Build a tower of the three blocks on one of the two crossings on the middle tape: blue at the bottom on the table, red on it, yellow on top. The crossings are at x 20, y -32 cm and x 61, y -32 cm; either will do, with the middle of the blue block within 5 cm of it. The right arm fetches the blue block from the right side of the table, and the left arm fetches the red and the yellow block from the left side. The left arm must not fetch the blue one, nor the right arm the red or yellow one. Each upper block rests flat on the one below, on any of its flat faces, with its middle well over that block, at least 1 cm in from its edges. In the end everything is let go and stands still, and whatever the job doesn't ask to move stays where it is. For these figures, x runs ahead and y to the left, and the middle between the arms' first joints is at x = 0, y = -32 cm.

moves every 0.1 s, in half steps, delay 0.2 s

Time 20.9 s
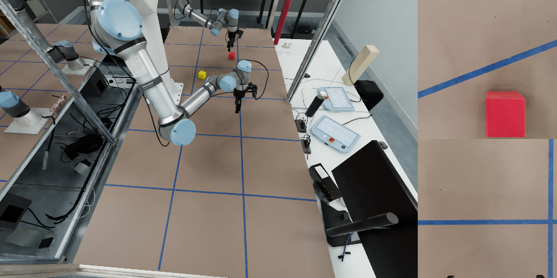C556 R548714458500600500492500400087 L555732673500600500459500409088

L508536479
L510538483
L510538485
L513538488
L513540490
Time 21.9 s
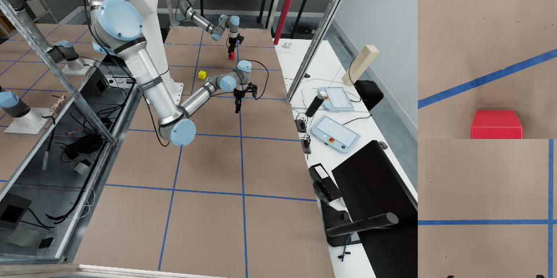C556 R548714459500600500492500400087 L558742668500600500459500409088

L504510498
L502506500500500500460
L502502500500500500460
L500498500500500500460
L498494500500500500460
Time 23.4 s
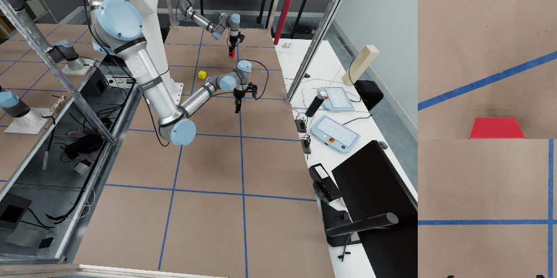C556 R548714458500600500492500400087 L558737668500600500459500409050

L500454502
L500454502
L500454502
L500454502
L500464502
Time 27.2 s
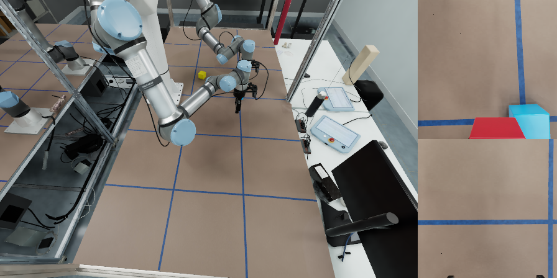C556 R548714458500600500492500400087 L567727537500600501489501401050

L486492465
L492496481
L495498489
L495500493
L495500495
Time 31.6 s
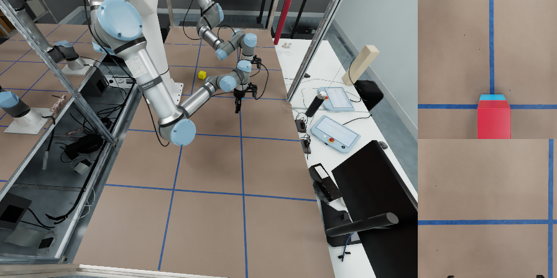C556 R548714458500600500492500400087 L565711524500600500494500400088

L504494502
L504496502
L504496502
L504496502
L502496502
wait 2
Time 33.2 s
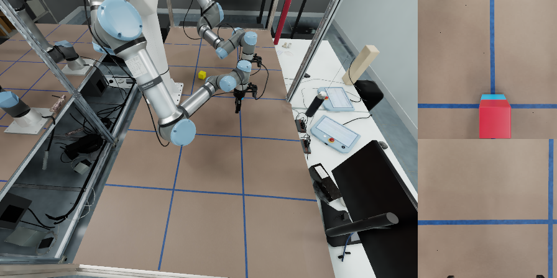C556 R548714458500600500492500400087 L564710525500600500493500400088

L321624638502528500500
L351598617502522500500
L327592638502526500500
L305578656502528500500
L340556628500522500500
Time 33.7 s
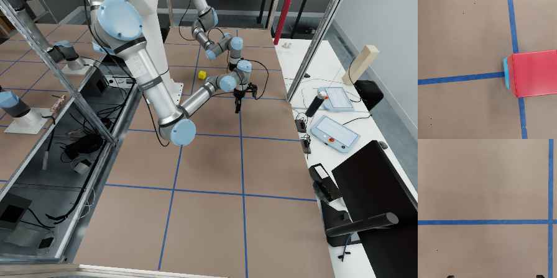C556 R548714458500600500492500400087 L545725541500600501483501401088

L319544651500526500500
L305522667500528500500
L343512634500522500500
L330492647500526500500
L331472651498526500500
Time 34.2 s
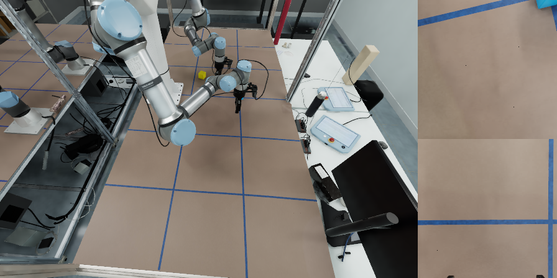C556 R548714458500600500492500400087 L519734563500600501470501405088

L329452656498526500500
L341440648498526502500
L366436625498522500500
L400446593498518500500
L435462560498512500500
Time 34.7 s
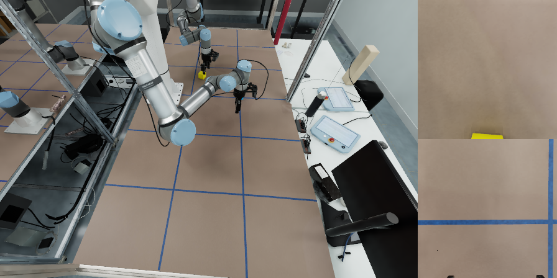C556 R548714458500600500492500400087 L494730585500600501458501409088

L462476533498506500500
L480488517
L491494507
L494498503
hold
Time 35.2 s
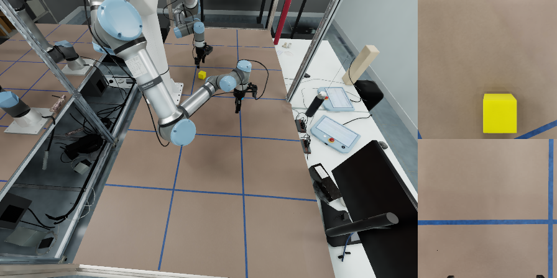C556 R548714458500600500492500400087 L485724594500600500453500412088

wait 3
L500512496
L501522494
L503532492
L503540492
L505542489
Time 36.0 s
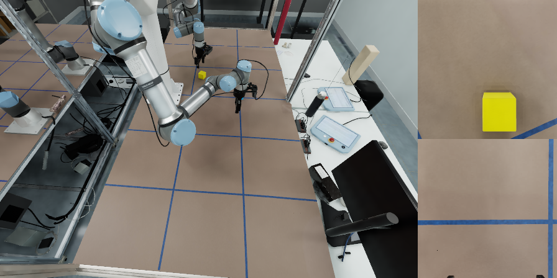C556 R548714458500600500492500400087 L484725595500600499453500412088

L505544489
L505544489
L505544489
L505546489
L507546491
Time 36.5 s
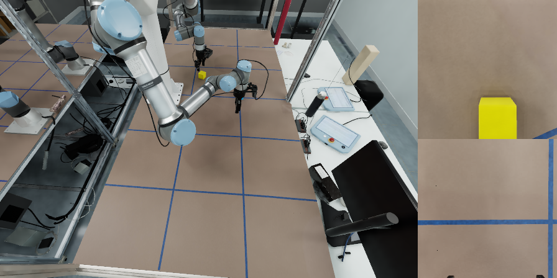C556 R548714458500600500492500400087 L485730593500600499453500412088

L507546491
L507546493
L507546495
L507546495
L507542495
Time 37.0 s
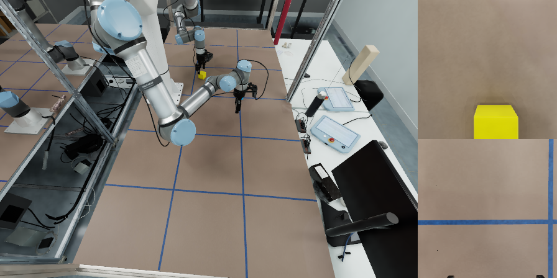C556 R548714458500600500492500400087 L485737592500600499453500412088

L507540495
L506534497502500500460
L506528497502500500460
L504520500502500500460
L504512500
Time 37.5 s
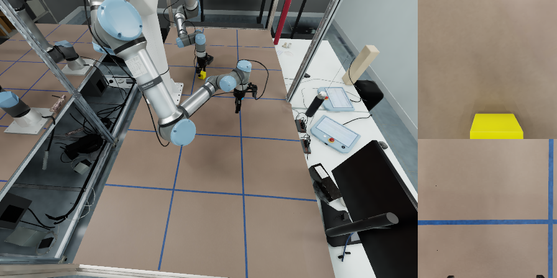C556 R548714458500600500492500400087 L486743591500600500453500412088

L502506500500500500460
L502502500500500500460
L502502500500500500460
L500500500500500500460
L500490500500500500460
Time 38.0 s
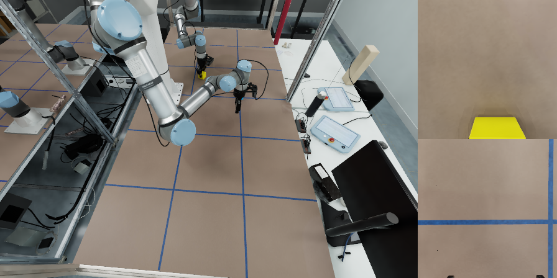C556 R548714458500600500492500400087 L487745591500600500453500412051

L500480500
L500468500
L502460502
L502456502
L502456502
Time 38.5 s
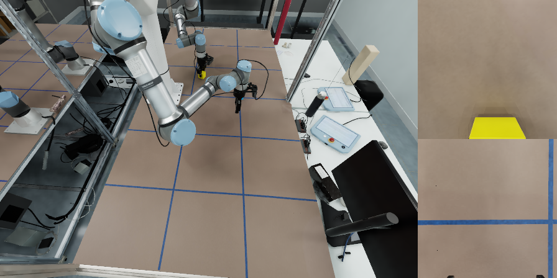C556 R548714458500600500492500400087 L486743591500600500453500412051

L502454502
L502454502
L502464502
L502476502
L502486502
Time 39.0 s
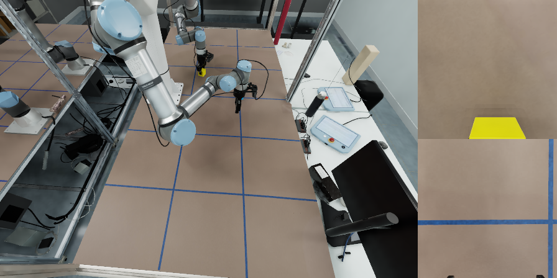C556 R548714458500600500492500400087 L486736591500600500453500412051

L502494502
L502496502
hold
hold
L509502495500498500490
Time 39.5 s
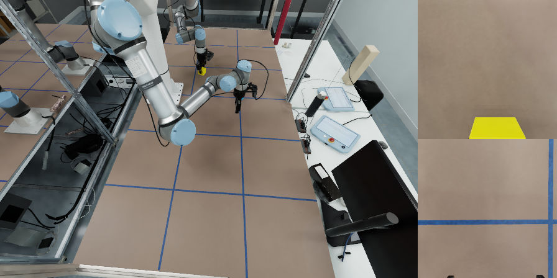C556 R548714458500600500492500400087 L487734591500600500453500412051

L527508477502494500490
L558516447502490500490
L596522410502484500490
L638520373502478500490
L676506340502472500490
L709482312502466500490
L671476348502472500490
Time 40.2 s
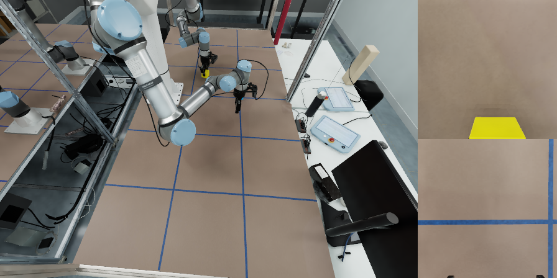C556 R548714458500600500492500400087 L497736581500600500458501409050

L688448334502470500490
L701416327500470500490
L661426362500476500490
L676394352500474500490
L680370351500472500490
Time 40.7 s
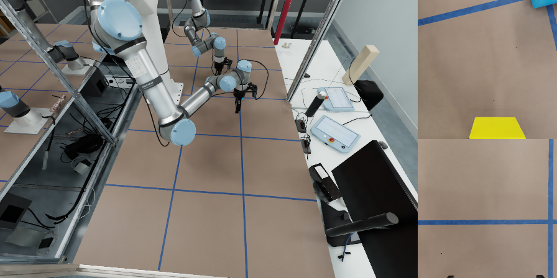C556 R548714458500600500492500400087 L521733559500600501471501404050

L641390384500478500490
L643370382498476500490
L632364391498478500490
L621364403498478500490
L597384422498482500490
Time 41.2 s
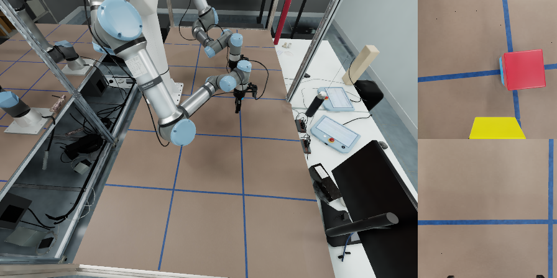C556 R548714458500600500492500400087 L548716536500600501485501401050

L566418448498488500490
L541450469500492500490
L522472485
L511486493
L506492497
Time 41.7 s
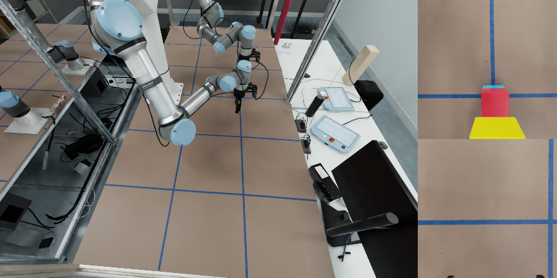C556 R548714458500600500492500400087 L561701525500600500493500400050

L504496498
L504496500
L504496500
L504496500
L502498500
hold
L504510500
L506520499
L506530499
L506538497
L506544497
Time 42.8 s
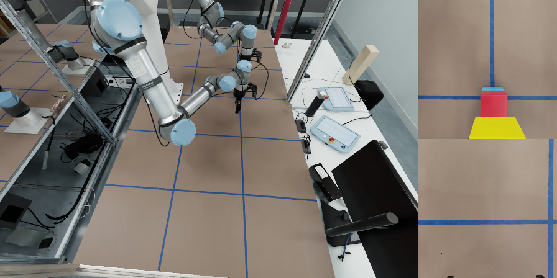C556 R548714458500600500492500400087 L562700525500600500494500400050

L504550498
L506552499
L504552500
L504552500
L504552500
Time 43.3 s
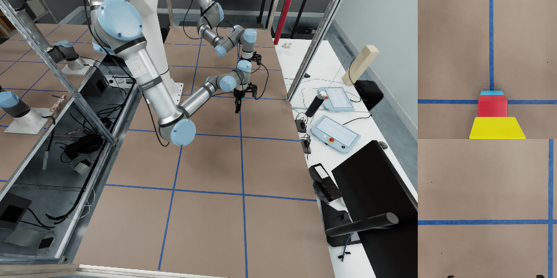C556 R548714458500600500492500400087 L563706524500600500494500400050

L504552500
L504552502
L502548502
L502544502
L500536502
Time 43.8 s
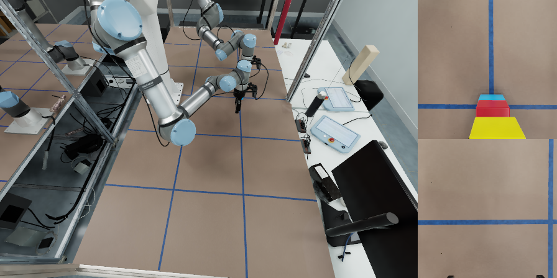C556 R548714458500600500492500400087 L564713524500600500494500400050

L498530500
L498524500
L498518500
L498514502500500500538
L498510502500500500538
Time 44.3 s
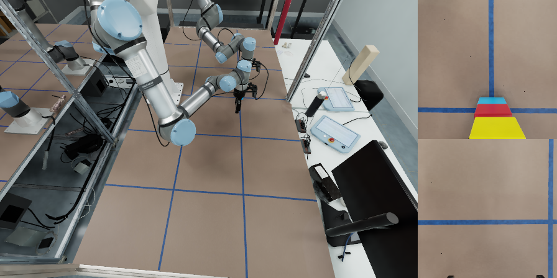C556 R548714458500600500492500400087 L565718524500600500494500400050

L498508502500500500538
L498508502500500500538
L498496500500500500537
L498484500500500500520
L498472500500500500505
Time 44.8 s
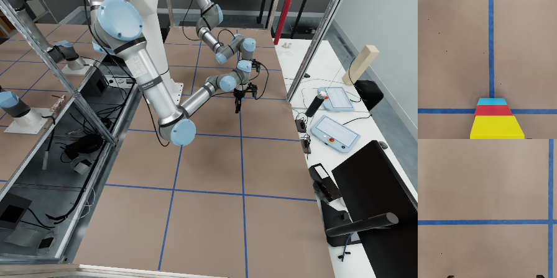C556 R548714458500600500492500400087 L565718524500600500494500400075

L498462500
L500456502
L502452502
L500450502
L502450500
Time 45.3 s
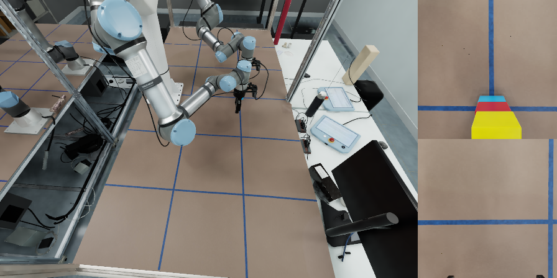C556 R548714458500600500492500400087 L564715524500600500494500400088

L502460498
L502470498
L502480498
L502488498
L502492498
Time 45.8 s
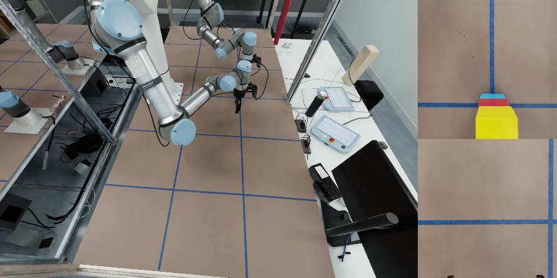C556 R548714458500600500492500400087 L564710524500600500494500400088

L502494498
L502494498
L502494498
L502494498
L500496498
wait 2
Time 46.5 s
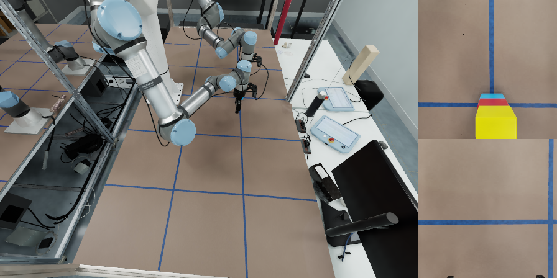C556 R548714458500600500492500400087 L564708524500600500494500400088

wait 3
L497494512
L489472544
L478444587
L462418634502502502500
L447398663
L436394669
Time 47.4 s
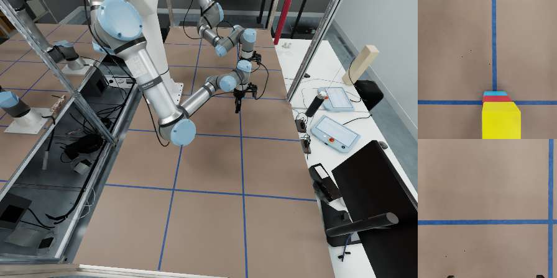C556 R548714458500600500492500400087 L563705528501600500494500400088

L441410646
L456438604
L472464566
L484482536
L492494519
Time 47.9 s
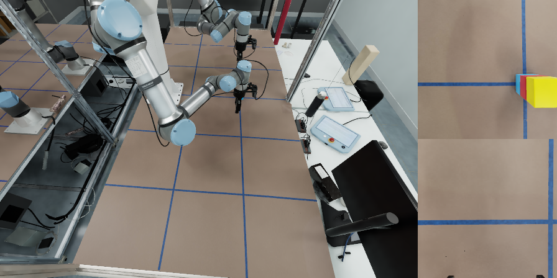C556 R548714458500600500492500400087 L555691549500600500493500400088

L497498510
L499500506
L500502504
L500502504
L500502504
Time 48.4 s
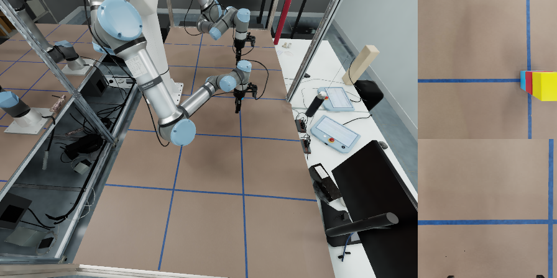C556 R548714458500600500492500400087 L554689552500600500493500400088

hold
hold
hold
hold
hold
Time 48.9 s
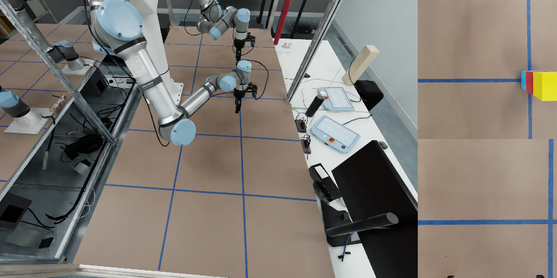C556 R548714458500600500492500400087 L554689552500600501493501400088

hold
hold
hold
hold
hold
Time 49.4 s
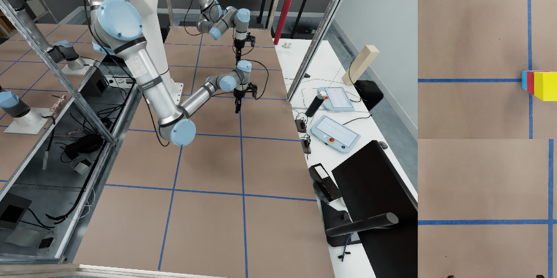C556 R548714458500600500492500400087 L554689552500600501493501400088

done
